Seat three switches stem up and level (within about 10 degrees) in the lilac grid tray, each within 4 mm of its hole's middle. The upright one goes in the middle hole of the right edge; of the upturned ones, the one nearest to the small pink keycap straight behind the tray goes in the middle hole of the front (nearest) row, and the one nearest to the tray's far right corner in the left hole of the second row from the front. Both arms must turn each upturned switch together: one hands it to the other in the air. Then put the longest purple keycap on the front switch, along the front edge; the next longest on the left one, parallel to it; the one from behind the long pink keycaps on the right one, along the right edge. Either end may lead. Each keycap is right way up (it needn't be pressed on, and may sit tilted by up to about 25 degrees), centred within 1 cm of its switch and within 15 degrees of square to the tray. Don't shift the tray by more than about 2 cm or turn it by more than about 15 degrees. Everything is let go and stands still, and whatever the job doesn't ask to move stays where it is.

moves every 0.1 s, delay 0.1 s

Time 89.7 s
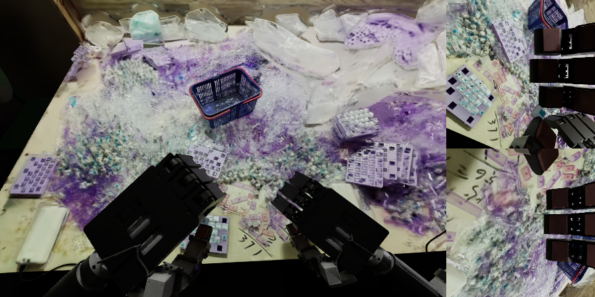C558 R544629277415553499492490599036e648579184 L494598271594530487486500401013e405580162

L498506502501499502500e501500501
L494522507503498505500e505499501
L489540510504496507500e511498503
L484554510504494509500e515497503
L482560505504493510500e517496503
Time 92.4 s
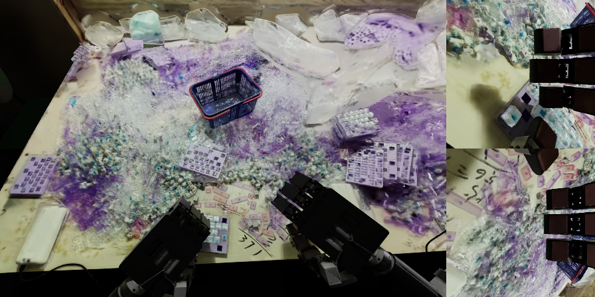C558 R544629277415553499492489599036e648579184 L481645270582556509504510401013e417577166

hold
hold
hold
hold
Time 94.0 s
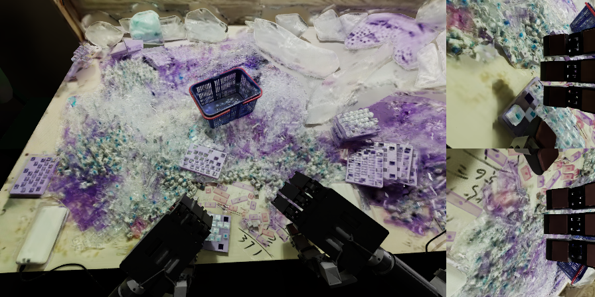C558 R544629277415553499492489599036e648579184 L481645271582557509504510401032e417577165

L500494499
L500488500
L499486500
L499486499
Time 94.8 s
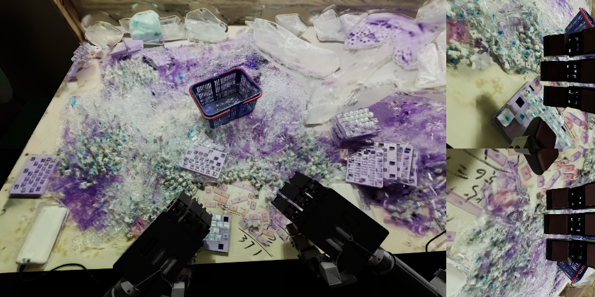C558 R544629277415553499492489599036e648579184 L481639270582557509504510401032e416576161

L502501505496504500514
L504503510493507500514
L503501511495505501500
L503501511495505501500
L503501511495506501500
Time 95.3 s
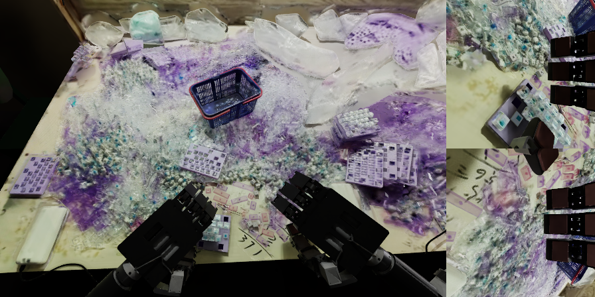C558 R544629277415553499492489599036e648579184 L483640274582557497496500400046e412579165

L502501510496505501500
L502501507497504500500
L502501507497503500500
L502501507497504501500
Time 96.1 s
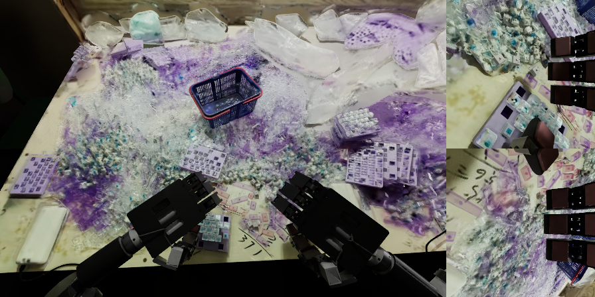C558 R544629277415553499492489599036e648579184 L485641280581555479483487402046e405583178

L501500504499502500500
L501501503498502500500
L501501505498502500500
L501500504498502500500
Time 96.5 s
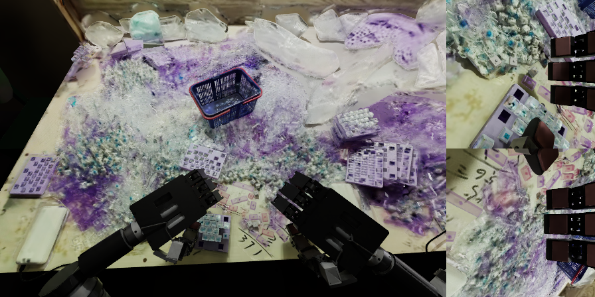C558 R544629277415553499492489599036e648579184 L485642281580554475480484403046e403584181

L501500504499502501500
L501500503
L500500503499501500500
L501500502
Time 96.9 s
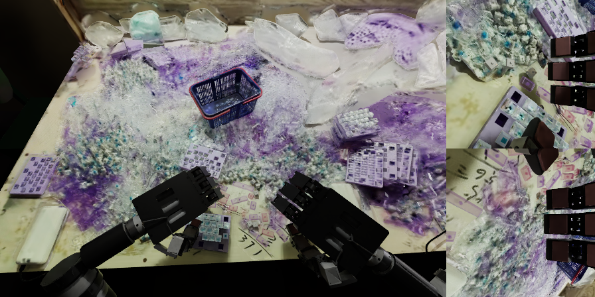C558 R544629277415553499492489599036e648579184 L486642283579554472478482404046e402585185

L501500503499502500500
L501501502
L500500503499501500500
L501500502
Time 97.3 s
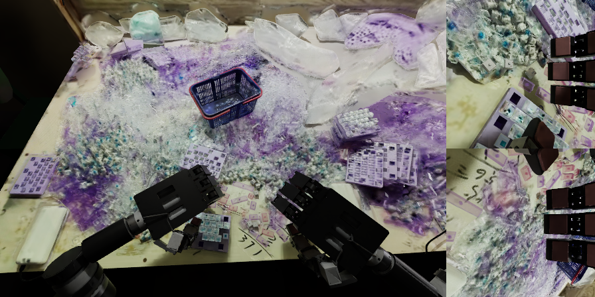C558 R544629277415553499492489599036e648579184 L486642283579553469476480405046e401585187

L500500502
L500501500500501500487
L500502500500501500487
L500502501
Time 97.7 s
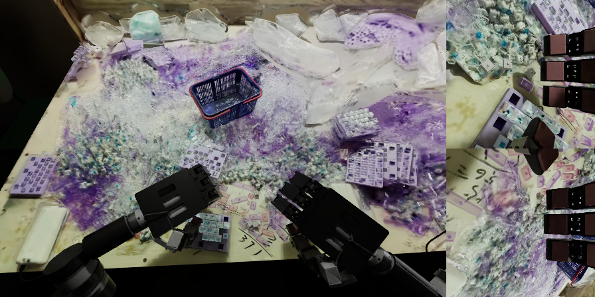C558 R544629277415553499492489599036e648579184 L486643284578553468475480405033e400585189

L500502500
hold
hold
hold
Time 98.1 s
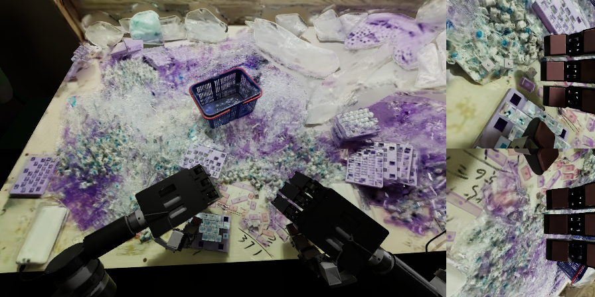C558 R544629277415553499492489599036e648579184 L486643284578553467475480405033e400585189

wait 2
L498503500
L495507500
L497508501
L499507501
L500504499
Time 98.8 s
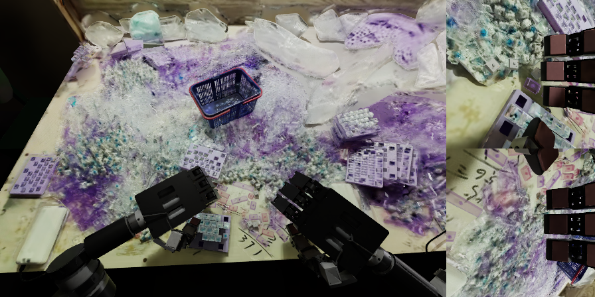C558 R544629277415553499492489599036e648579184 L485646284578553468475480405033e401585190

L500503498
L500501495
L500500493
L500501493
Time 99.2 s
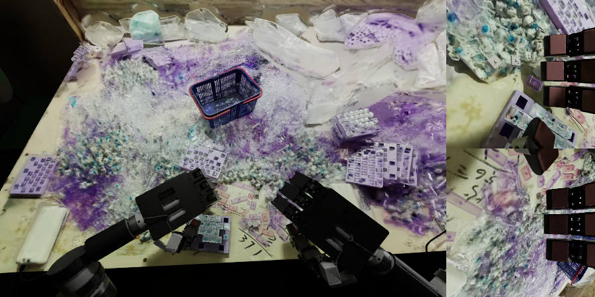C558 R544629277415553499492489599036e648579184 L485647283578553468475480405033e401585189

L500501493
L500500496
L500499501
L501497503
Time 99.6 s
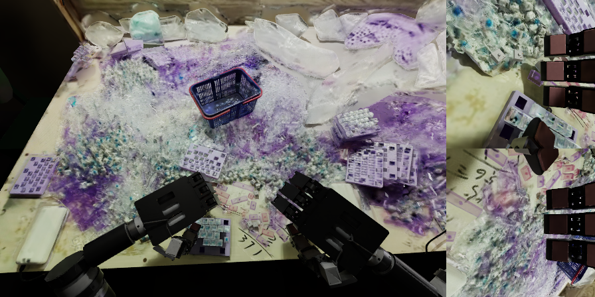C558 R544629277415553499492489599036e648579184 L485647281578553468475480405033e401585187

L499493504
L498490505
L497490506
L497490506
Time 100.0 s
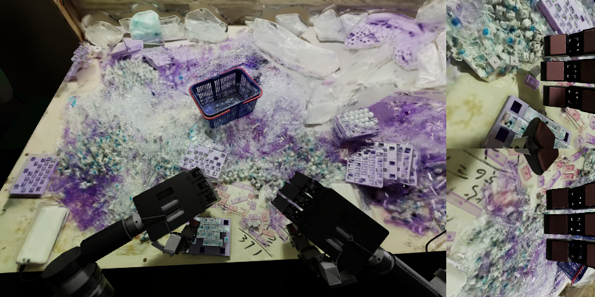C558 R544629277415553499492489599036e648579184 L485643282579553467475479405033e400585188

L498494503
hold
hold
hold
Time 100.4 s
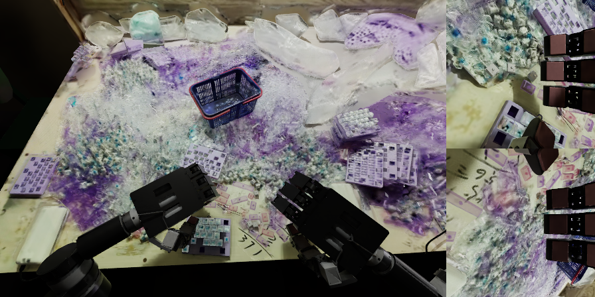C558 R544629277415553499492489599036e648579184 L484641284578553468475480405033e398586188

L495502499505503499500
L489504498509505497500
L490504498506504497500
L491504498507504498500
L488504498510505497500
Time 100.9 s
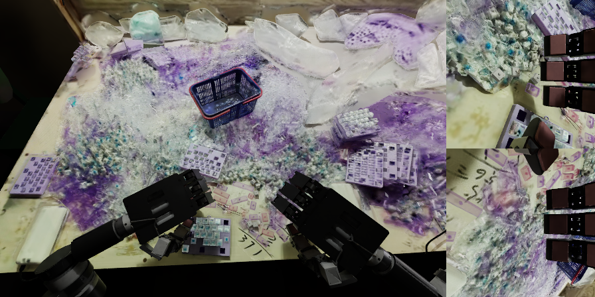C558 R544629277415553499492489599036e648579184 L481643283578554468468491406033e396586190

L491504499507504497500
L491504499507504498500
L488504498510506497500
L490503499507505498500
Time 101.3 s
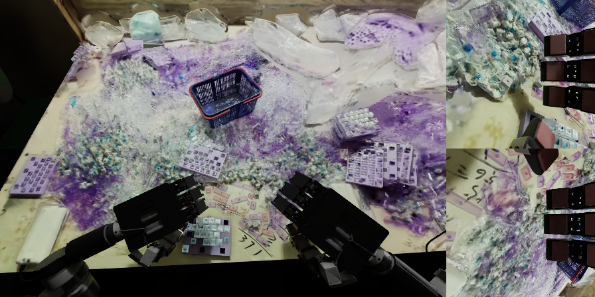C558 R544629277415553499492489599036e648579184 L476644281578555470461506408033e394586194

L496507501
L500511500
L501506500
L501504500
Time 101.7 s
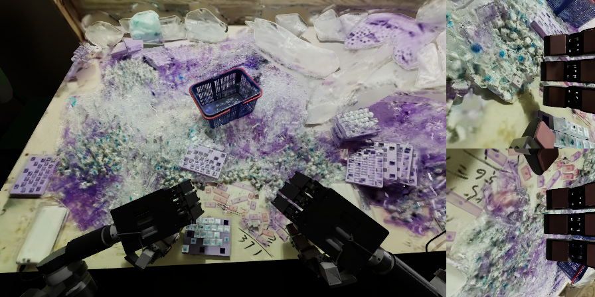C558 R544629277415553499492489599036e648579184 L474647281577556470458510410033e394586198

L501505500
L504503500
L506500500
L507499500
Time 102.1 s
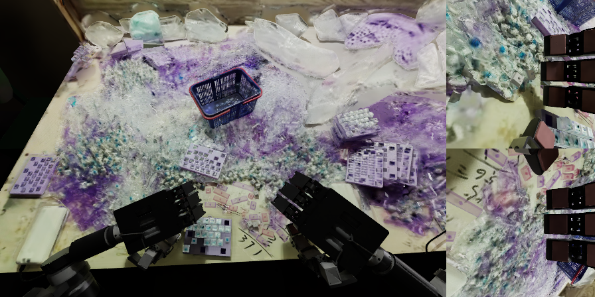C558 R544629277415553499492489599036e648579184 L475649281577556470458510410033e396586199

L507500499
L504500499
L500498500
L497497501
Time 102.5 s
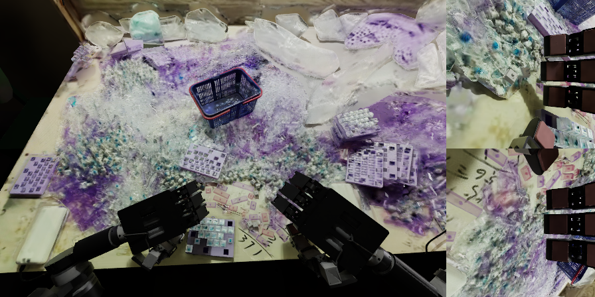C558 R544629277415553499492489599036e648579184 L478649281578556470458510410033e397586199

L498493502
L500489504
L500488505
L500489505
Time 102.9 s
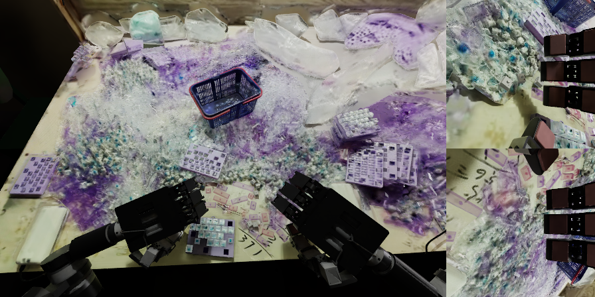C558 R544629277415553499492489599036e648579184 L477645282577556470458510410033e395586198

L500494502
hold
hold
hold
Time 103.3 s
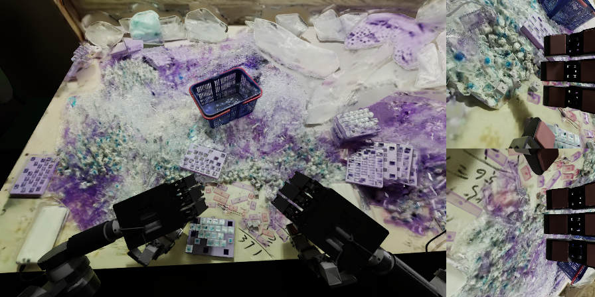C558 R544629277415553499492489599036e648579184 L477643283577556470458510410033e394586198

L502501506500500501500
L504502511500500503500
L505502512500501503500
L505501510500501503500
L505501509501501503500
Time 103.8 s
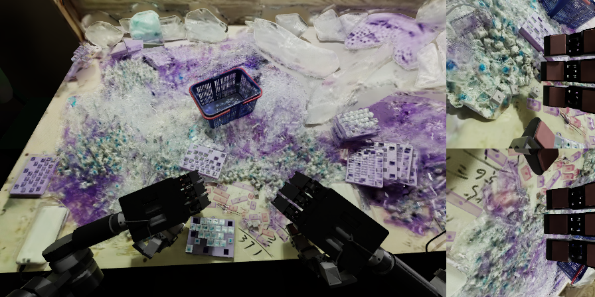C558 R544629277415553499492489599036e648579184 L478644287575559470457508410033e395586201

L504501508
L503501507500501501500
L503501506500501502500
L503501507
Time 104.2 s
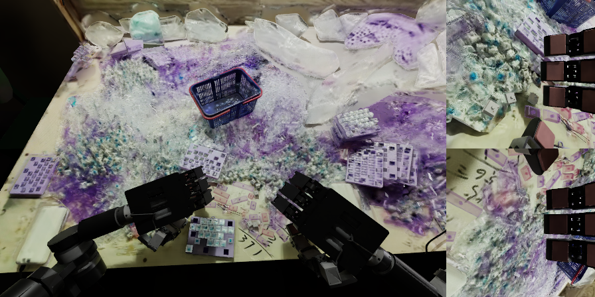C558 R544629277415553499492489599036e648579184 L480645290573561469456507411033e396585205

L502501506500500502500
L502500505
L502500505501501501500
L502501504
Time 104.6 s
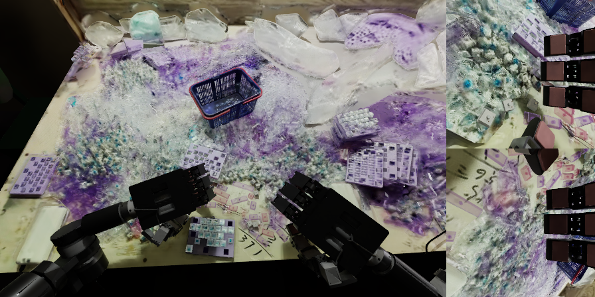C558 R544629277415553499492489599036e648579184 L481645293571563469455506411033e397585207

L502501504500500501500
L502500504
L502500503500500501500
L502500502
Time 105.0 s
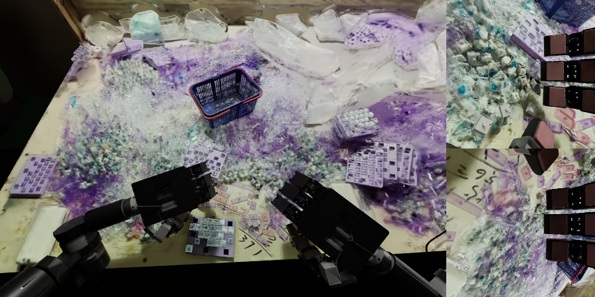C558 R544629277415553499492489599036e648579184 L481645295570564469455506411033e398584209

L501500502500501501500
L501500502
L501500503
L501501502
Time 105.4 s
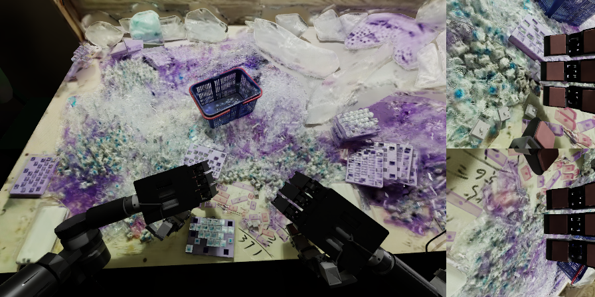C558 R544629277415553499492489599036e648579184 L482646296569565468454505411033e398584210

L501500502500500501500
L501500502
L501500502
L501500502
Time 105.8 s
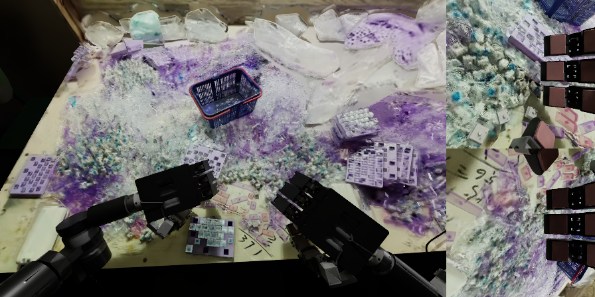C558 R544629277415553499492489599036e648579184 L482646296569565468454505411033e398584211

L501500502501500501500
L501500502
L502501502
L501500502
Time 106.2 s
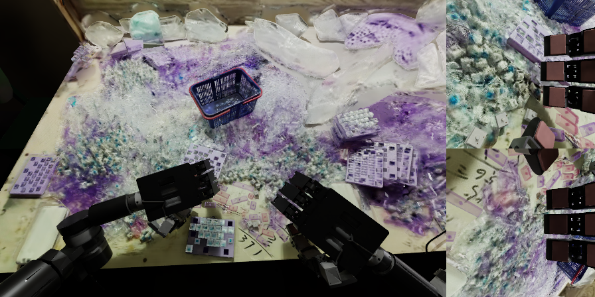C558 R544629277415553499492489599036e648579184 L483646297568566468454505411033e399584212

hold
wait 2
L500501500
L500502500
L500502500
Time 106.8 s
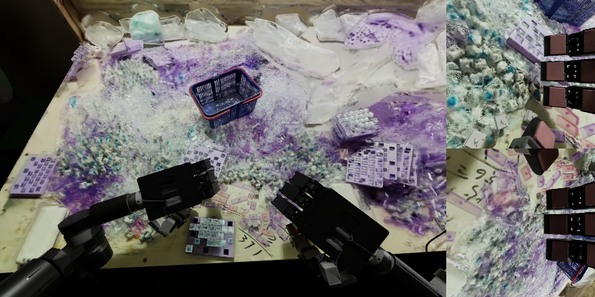C558 R544629277415553499492489599036e648579184 L483646298568566468454505411033e399584212

L499502500
L499503500
L500503500
hold
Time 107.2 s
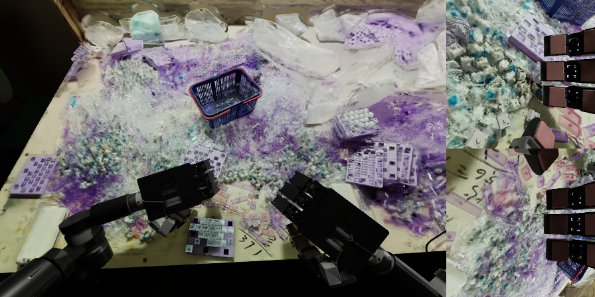C558 R544629277415553499492489599036e648579184 L482647298568566468454505411033e400583213

L500501500
L500502500
L500502500
L500503500
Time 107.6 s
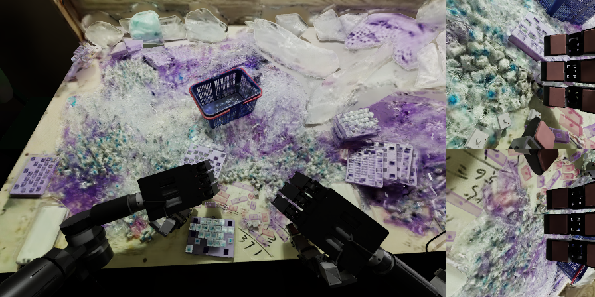C558 R544629277415553499492489599036e648579184 L482648298568566468454505411033e400583213

L500503500
L500502500
L500502500
L500503500
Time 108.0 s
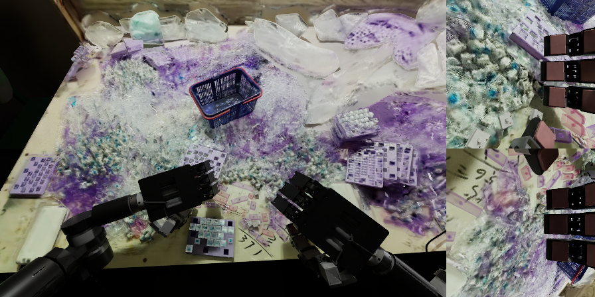C558 R544629277415553499492489599036e648579184 L482649298568566468454505411033e401583214

L500503500
hold
hold
L500501500
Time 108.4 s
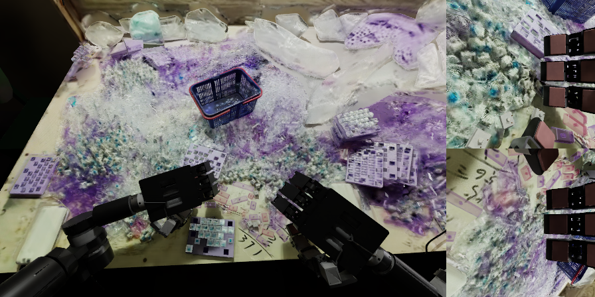C558 R544629277415553499492489599036e648579184 L482650298568566468454505411033e401583215

L500502500
L500503500
L500503500
L500502500
